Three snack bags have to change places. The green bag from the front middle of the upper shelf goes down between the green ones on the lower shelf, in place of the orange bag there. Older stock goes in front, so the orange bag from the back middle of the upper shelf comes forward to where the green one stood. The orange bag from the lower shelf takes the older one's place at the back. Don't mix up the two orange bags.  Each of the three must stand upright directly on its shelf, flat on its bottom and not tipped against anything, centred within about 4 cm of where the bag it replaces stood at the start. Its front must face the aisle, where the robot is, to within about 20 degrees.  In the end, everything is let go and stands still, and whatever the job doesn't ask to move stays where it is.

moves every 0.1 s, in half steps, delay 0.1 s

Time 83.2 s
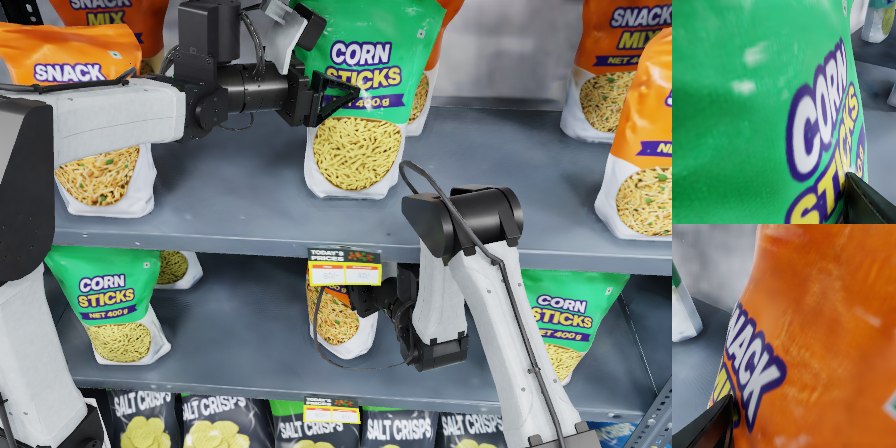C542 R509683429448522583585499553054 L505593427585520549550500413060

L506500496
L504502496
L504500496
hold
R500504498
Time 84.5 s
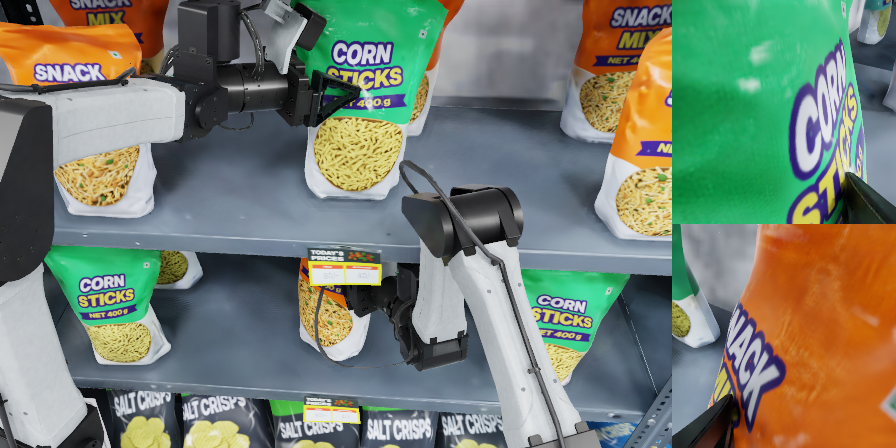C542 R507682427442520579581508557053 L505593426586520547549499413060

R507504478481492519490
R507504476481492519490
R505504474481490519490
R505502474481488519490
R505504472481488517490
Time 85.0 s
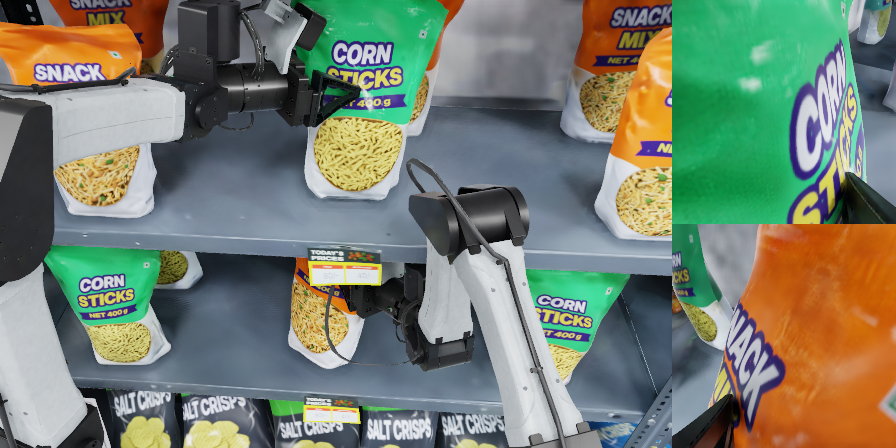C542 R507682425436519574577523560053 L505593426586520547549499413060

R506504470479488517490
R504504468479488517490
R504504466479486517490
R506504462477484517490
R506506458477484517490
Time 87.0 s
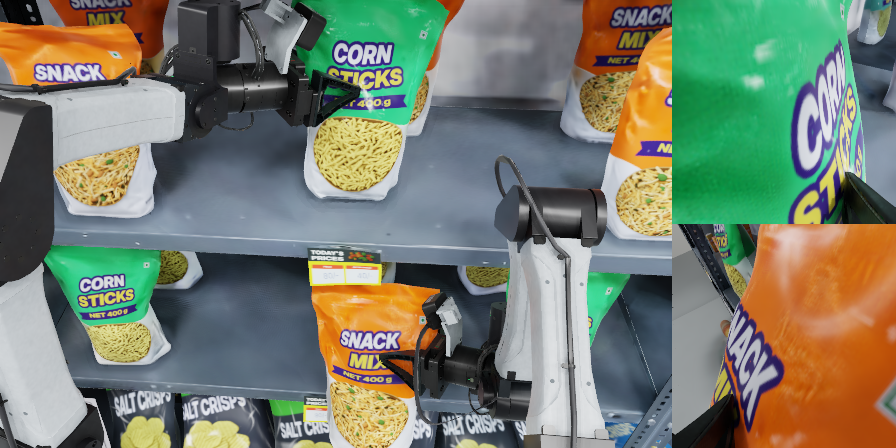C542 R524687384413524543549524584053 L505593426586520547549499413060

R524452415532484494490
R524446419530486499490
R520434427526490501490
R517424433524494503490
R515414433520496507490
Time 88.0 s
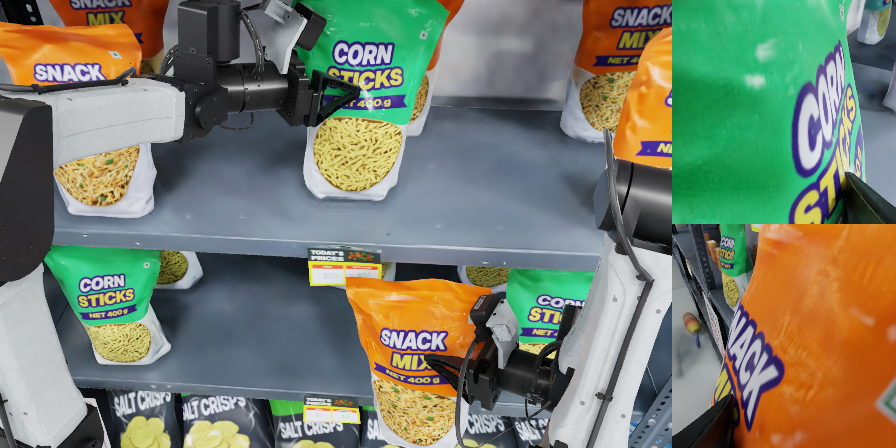C542 R538663373419521555556496583053 L505593426586520547549499413059

R498436460503500516490
R498442462499500516490
R492462464495498518490
R490470466495498518490
R488478467489498519490
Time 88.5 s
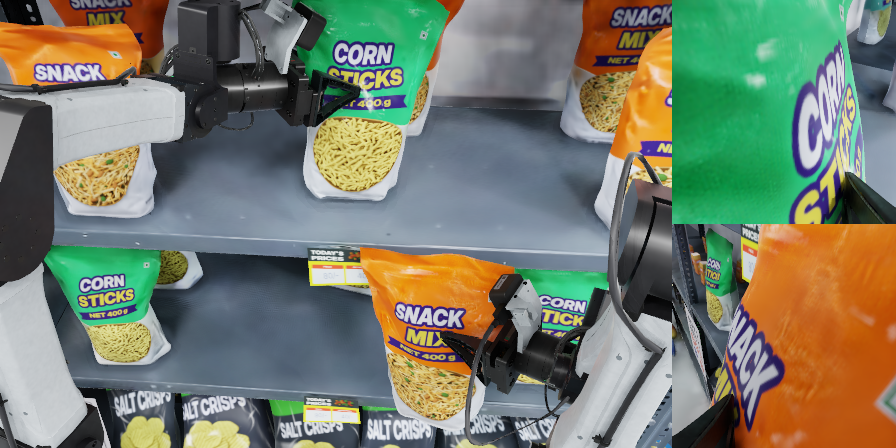C542 R541652373423517561560489579053 L505593426586520547549499413059

R488478467489498521490
R488480469491496518490
R488488469489496519490
R488490469489496519490
R491490472491496516490
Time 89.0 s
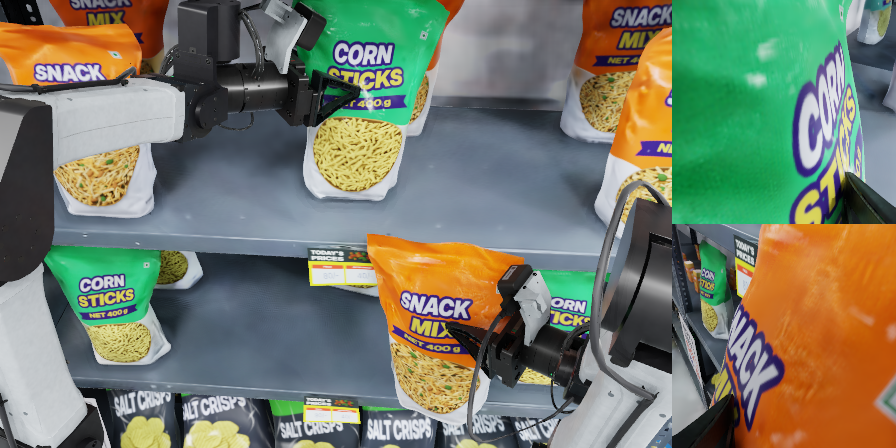C542 R543646373425516564563489577053 L505593426586520547549499413059

R489492471489496519490
R487492473491494516490
R487498475491494516490
R485504475491492516490
R485506477491492516490
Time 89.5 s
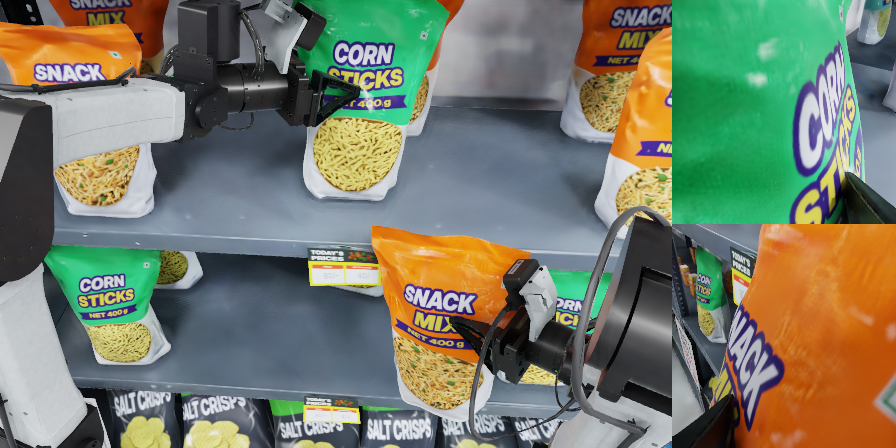C542 R543644372426516565564490576053 L505593426586520547549499413059

R485506475491492516490
R485508475491492516490
R485508475491492516490
R485510477491492514490
R487506483493494510490
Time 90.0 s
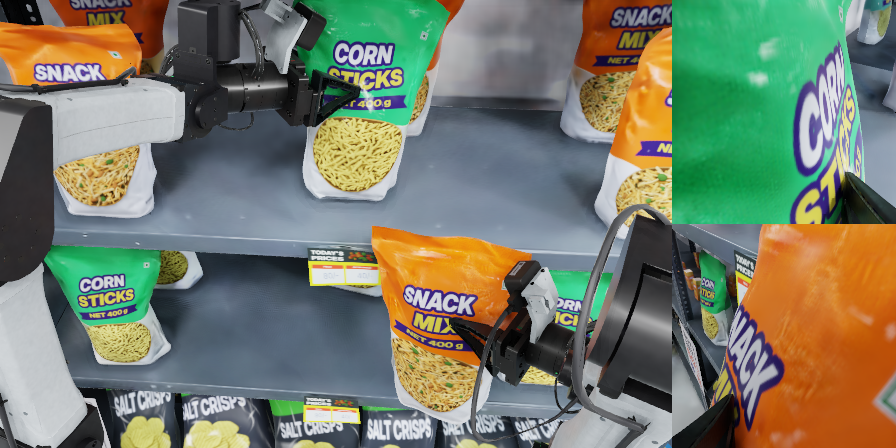C542 R542645370424514563563495577052 L505593426586520547549499413059

R493502488496496506490
R496500494
R498500498
hold
R510472501502506500490
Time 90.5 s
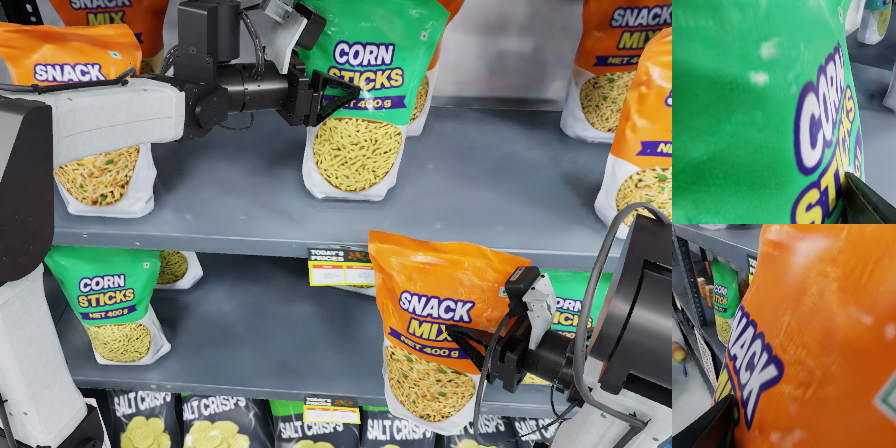C542 R541645369422513562562498578052 L505593426586520547549499413059

R520444503504512500490
R522436507508514498490
R525426513508516500490
R529422513500518504490
R533412514498520506490
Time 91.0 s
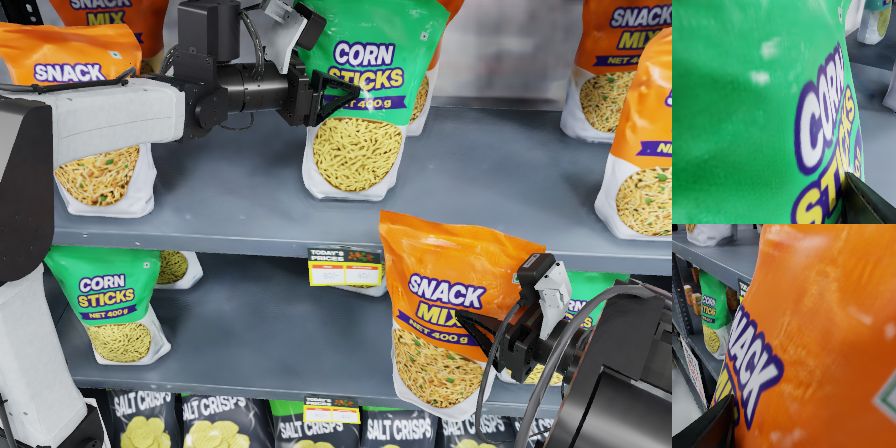C542 R544635368428510568568497573052 L505593426586520547549499413059

R537402518500522502490
R539396518502524500490
R539394516502526498490
R535420516502522498490
R535420518502524496490
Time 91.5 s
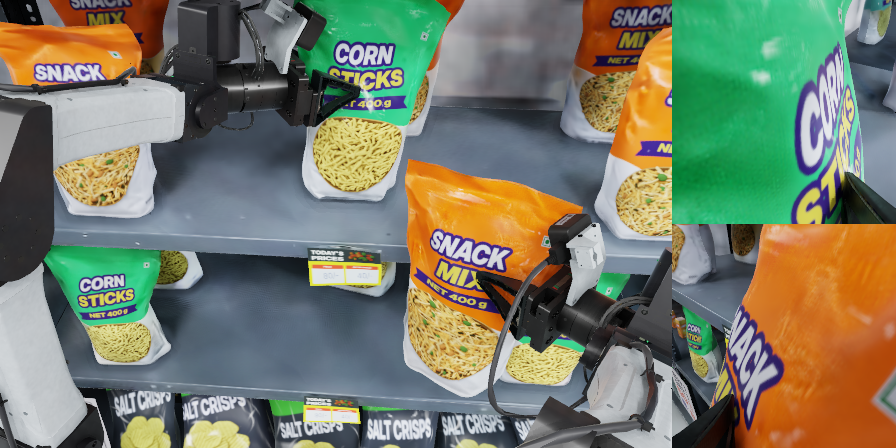C542 R548618368435508575575498566052 L505593426586520547549499413059

R537416516500526498490
R543400516500530496490
R537416516502528494490
R537416514504528494490 L497496488500502496490
R539414512500532496490 L497490474500504494490
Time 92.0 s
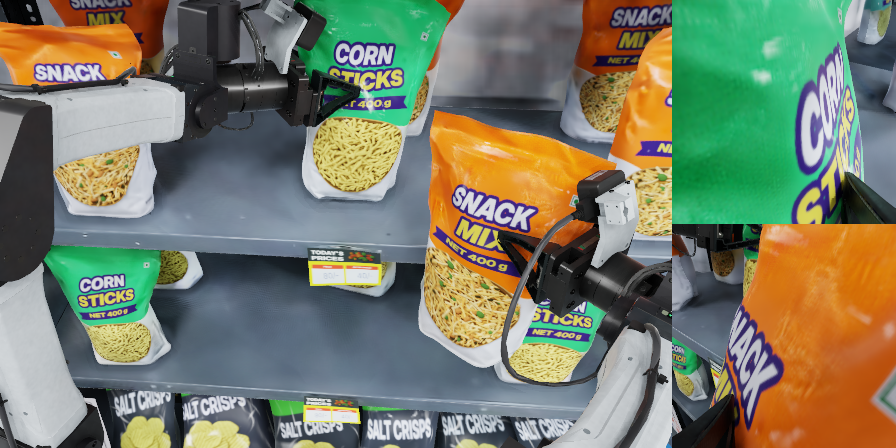C542 R552605369442507581581500559052 L505593427586520547549499413059

R543400512500534496490 L494488460500506492490
R543398512502534494490 L491490434499512488490
R543404510504534494490 L490496418497516486490
R536420508502532494490 L494504422493516488490
R530446508502526496490 L494512418493518488490
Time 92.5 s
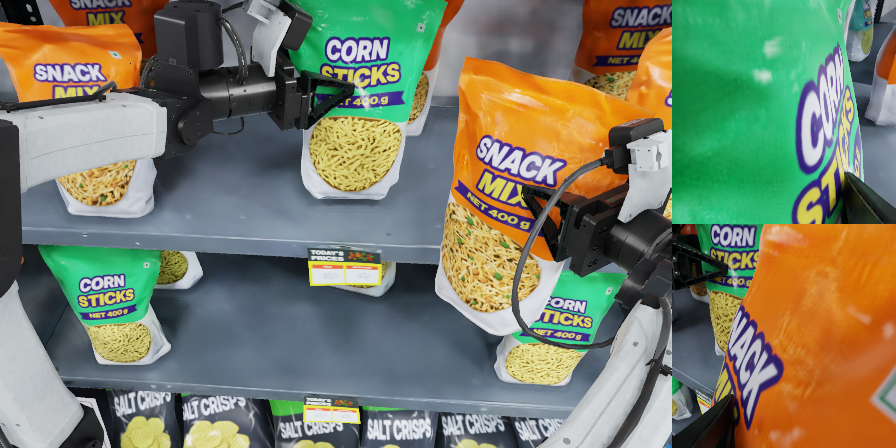C542 R556589369451507587587500549052 L503587416589510545545500411059

R524464509502522494490 L492518414493518488490
R524474509502520494490 L489524406492520490490
R522474507504518494490 L497524432490516493490
R520474507504518494490 L497522432492516494490
R520474507504516494490 L494528426492516494490
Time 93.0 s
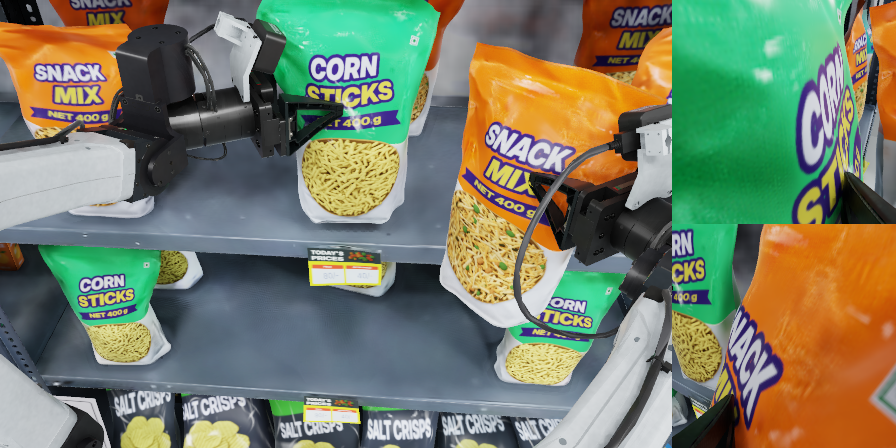C542 R557588369454507589589501546052 L500585401593502537537499407059

R518478505504514492490 L490532412492520494490
R514486505502512494490 L497528430492518494490
R510494503500508496490 L497538432490518497490
R506500504 L493554430486518499490
L488566422484520501490
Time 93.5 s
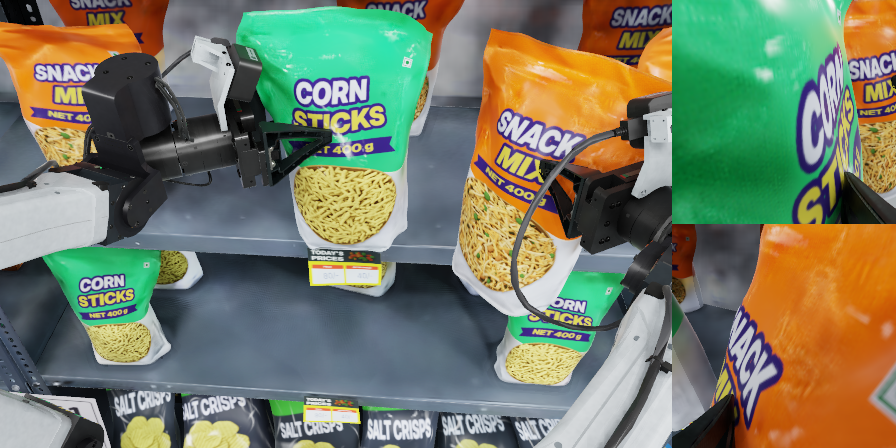C542 R560585370460508591592498540052 L497586386596497528528499404059

L493556442486516501490
L494566452488516503490
L492584458486516505490
L490604454484516507490
L492588464482514507490
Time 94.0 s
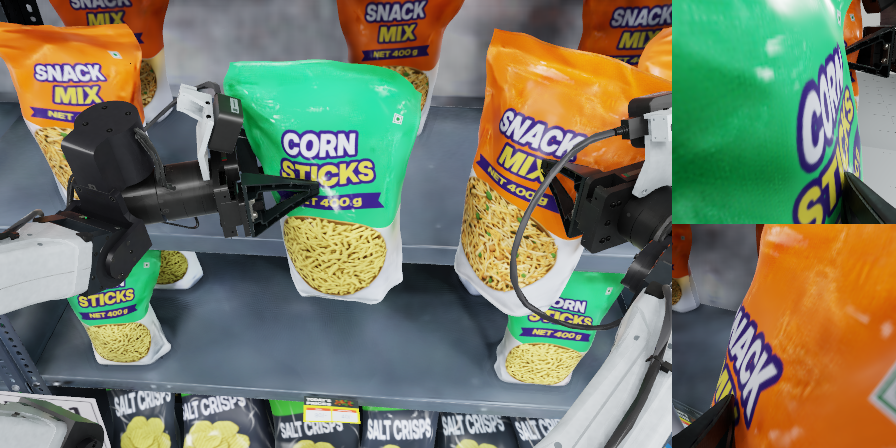C542 R560585370461508592592498539052 L495595374599496517517498401058

L491588474484510507490
L487594481486508509490
L487614481483508511490
L491604486483508511490
L491606488483506513490
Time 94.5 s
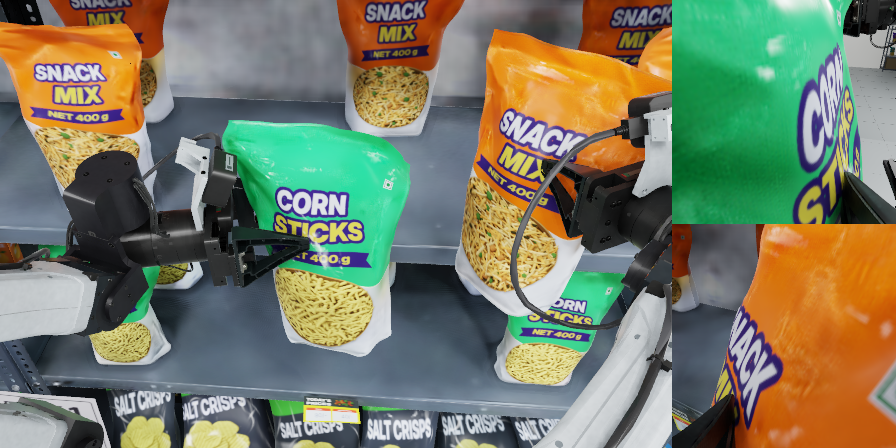C542 R560585370461508592592498539052 L494608369599499510510495401058

L490608491485506513490
L487622489483506513490
L489606489483506513490
L487606487481506513490
L487606487485506513490
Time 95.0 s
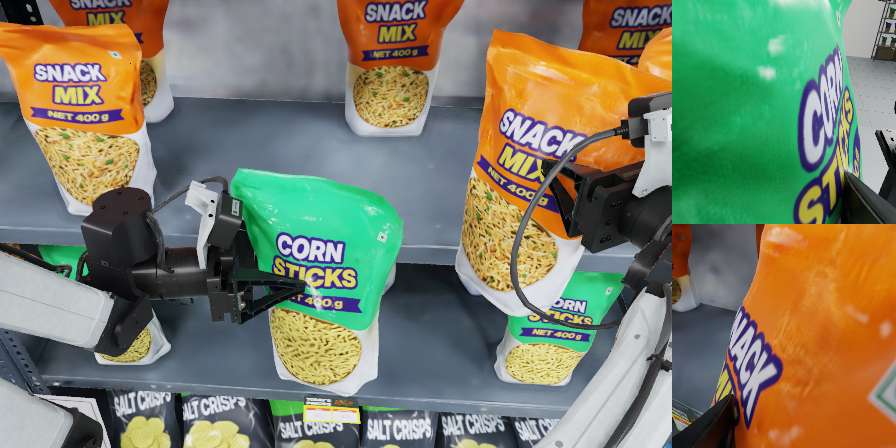C542 R560585370461508592592498539052 L492622368600503507508493401058

L485622487481504515490
L487604483481504513490
L487600481483504511490
L487602481483506511490
L485620479475506513490
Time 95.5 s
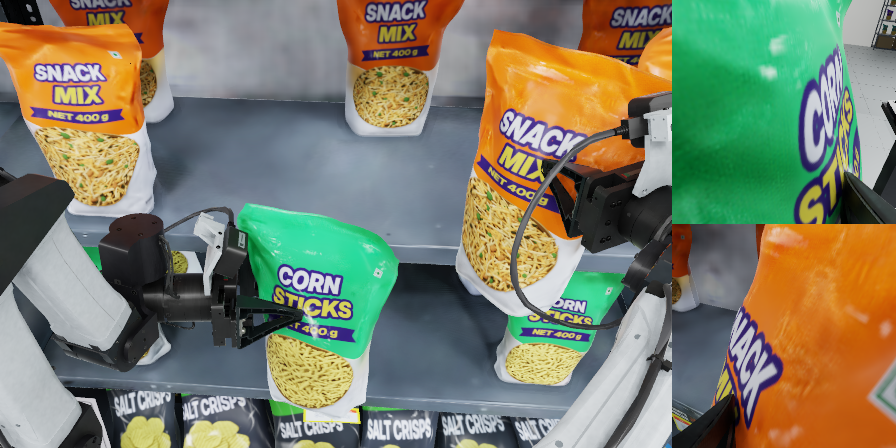C542 R560585370461508592592498539052 L491637370599509507508489401058

L487592473477506511490
L487586473478506509490
L487590477480504507490
L487612479472504509490
L489584477476504507490
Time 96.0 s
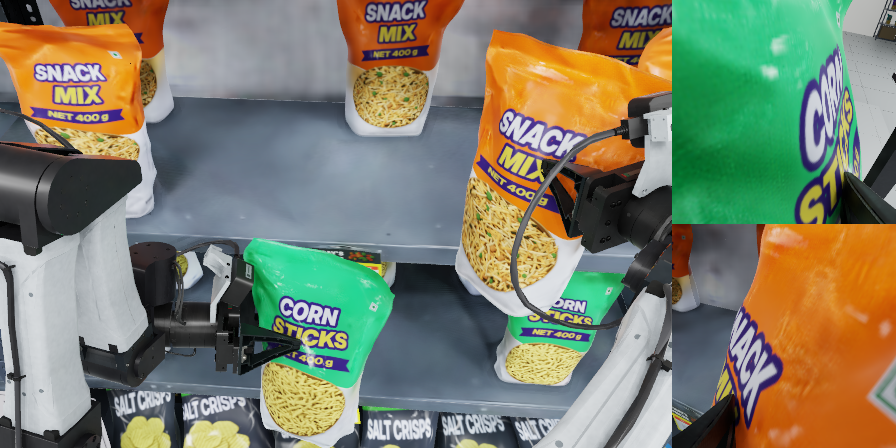C542 R560585370461508592592498540052 L489654370598516507510480402058

L489578479476504507490
L491582482476502507490
L489602485470500507490
L489582477472500507490
L489582481468498506490
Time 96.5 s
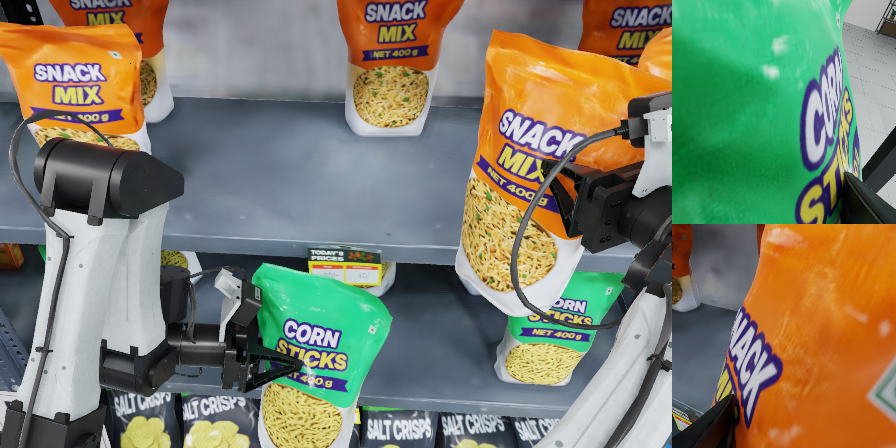C542 R560585370460508592592498540052 L489669373597521508514473405058

L493584486466498506490
L494602490458494506490
L491580478460496506490
L495572486456492504490
L502562494456492502490
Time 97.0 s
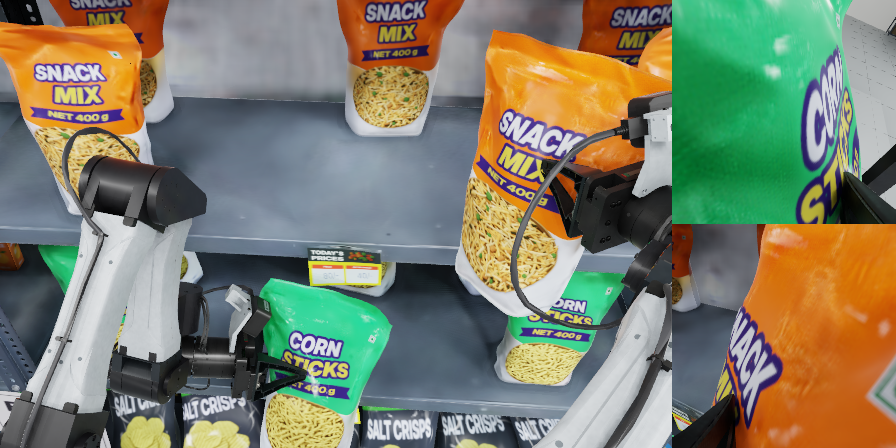C542 R560585370460508591592498540052 L490681378596524511519465408058

L504566498454490502490
L501556486456492502490
L500552492454488504490
L498546500454484504490
L498544506456480506490
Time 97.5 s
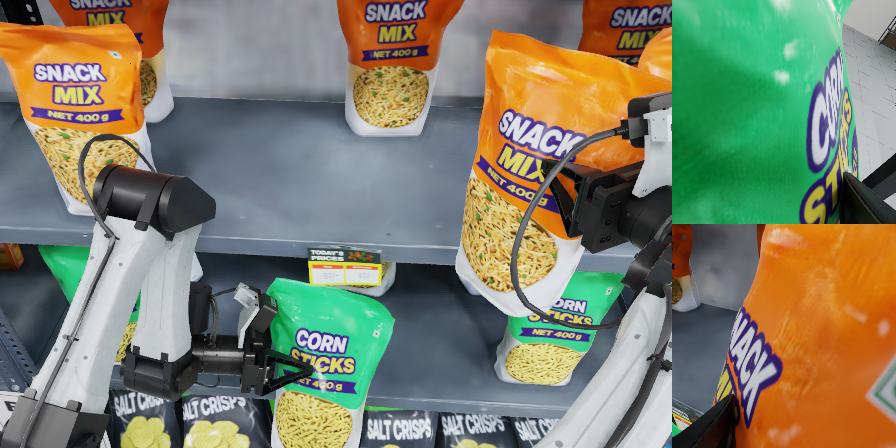C542 R560585370460508591592498540052 L492685384597523511520458411057

L498538498462486506490
L499534478466494504490
L501532472470498501490
L501528472474500501490
L501528472474500501490
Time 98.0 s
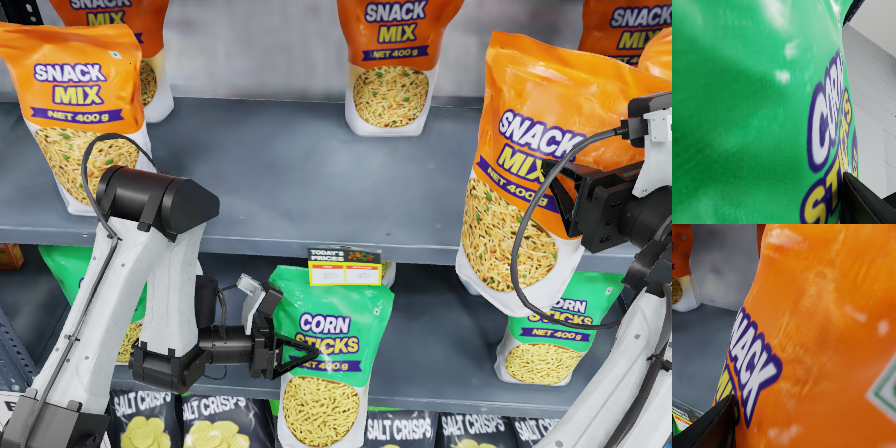C542 R560585370460508591592498540052 L493686390595524519529452417057

L500528468476502501490
L498530462476504501490
L496530460478504501490
L496530458478506501490
L496530456478506503490
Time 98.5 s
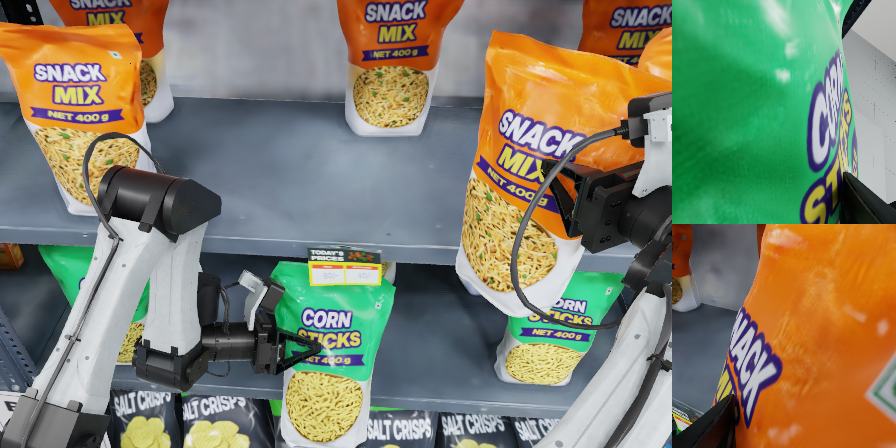C542 R560585370460508591592498540052 L493686392595524520530451418057

L496530456478506503490
L496528458480506501490
L496520466486504501490
L497510476492504500490
L499500488
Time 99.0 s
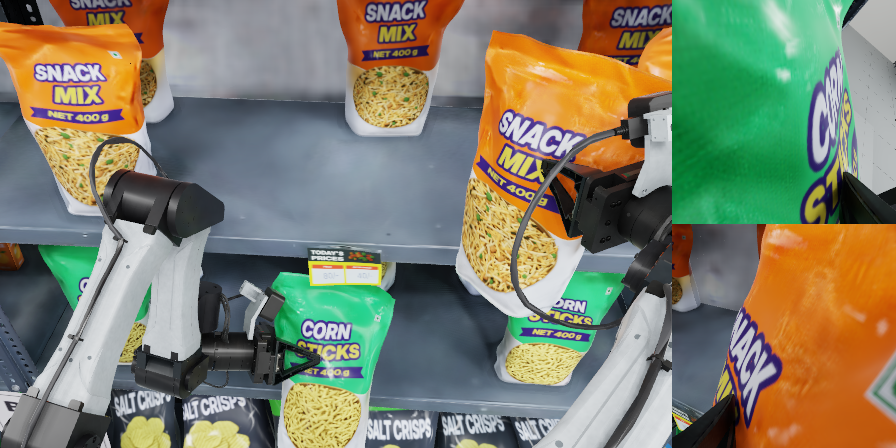C542 R560585370460508591592498540052 L493690387595527516529445422057

L500496496
hold
hold
hold
hold
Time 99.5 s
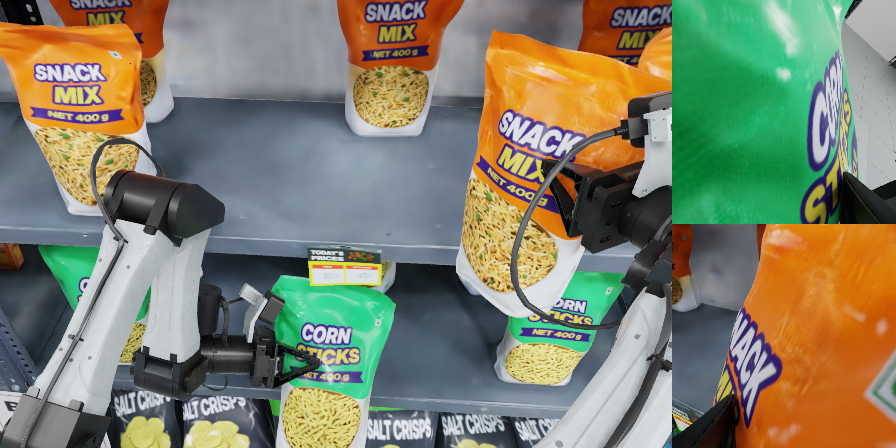C542 R560585370460508591592498540052 L493690386595527515528444422057

hold
L509496514508498500490
L517494527514498501490
L530490537520496503490
L537484550522492503490
L539480558514488501490
L539474564506486496490
L539468568498482492490
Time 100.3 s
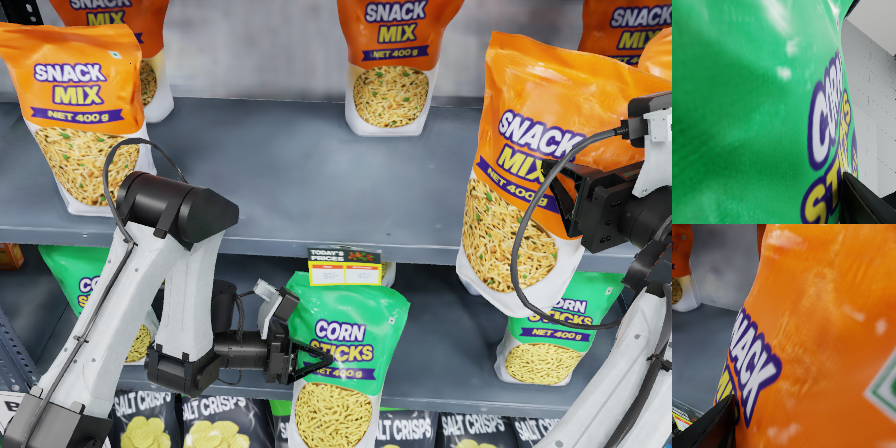C542 R560585370460508591592498540051 L499690390595527516528449419057

L537462568491482488490
L536460572495480488490
L532456579503480490490
L526460577514480493490
L520464571522482497490
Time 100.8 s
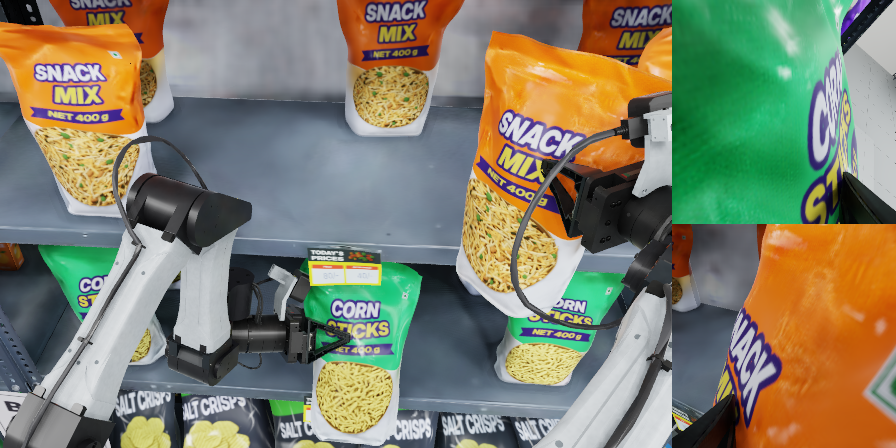C542 R560585370460508591592498540051 L505687398595523522531445422057

L515468563526484499490
L513470559530486502490
L511474556532488504490
L511476554534488504490
L509474554536488506490
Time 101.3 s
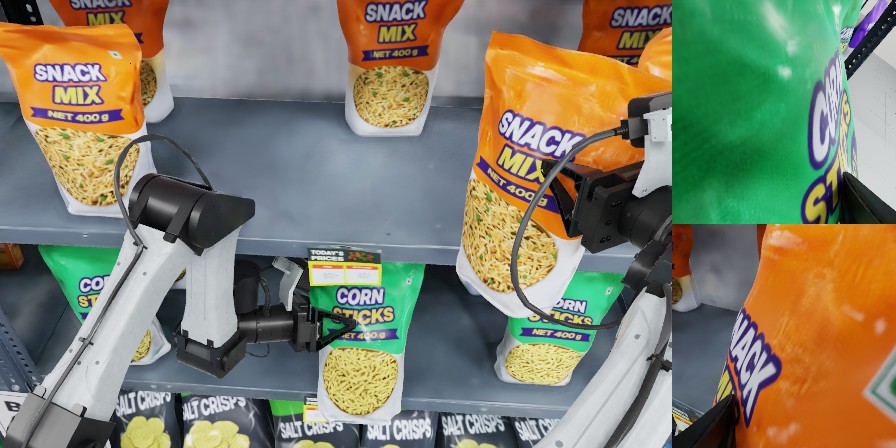C542 R560585370460508591592498540051 L507686404594522527534454418057

L509476552536490506490
L506478548536490508490
L508476548536490508490
L508476548536490508490
L508472550536490508490
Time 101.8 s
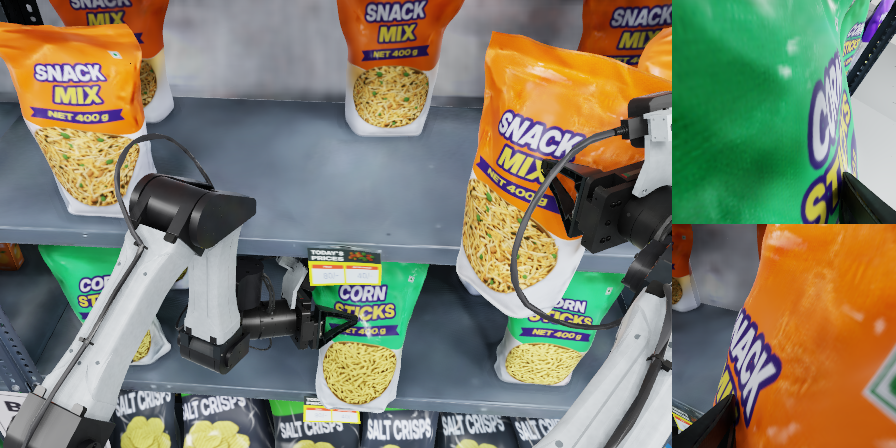C542 R560585370460508591592498540051 L507686407593523530537467413057

L506470550538490508490
L506468550538490508490
L508466550536490506490
L508464550534490506490
L508472546528490505490
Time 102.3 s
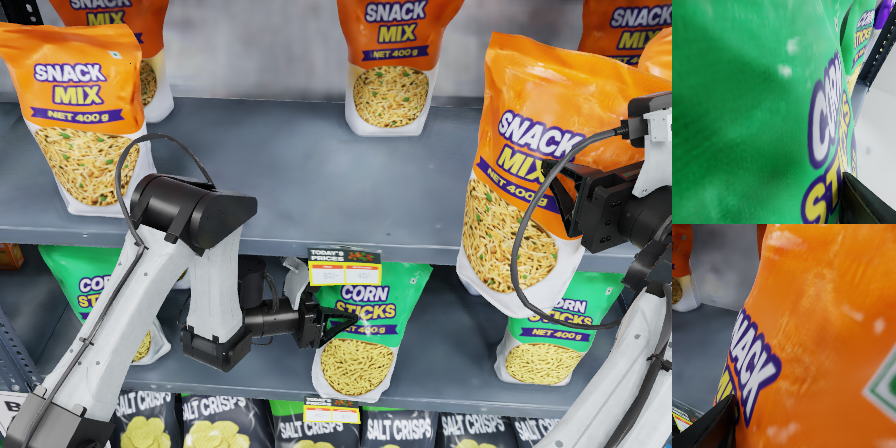C542 R560585370460508591592498540051 L507686409591524533538481409057

L508480542524490501490
L508484540520490499490
L506492538516490499490
L504500532514492499490
L501506528512492501490
